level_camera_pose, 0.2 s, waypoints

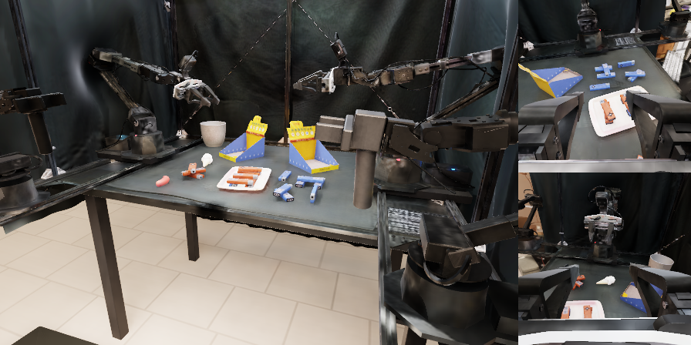R 127 39 993, -94 5 32, 32 -11 94, 61. L -162 102 1077, 85 32 -41, -45 7 -89, 48. Camera 350, 0 32 95, 100 0 0
R532510498406505532532489594061 L459525519585532459455507411048

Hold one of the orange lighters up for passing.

R528509500407512534533490594046 L460530515577547458446515417047
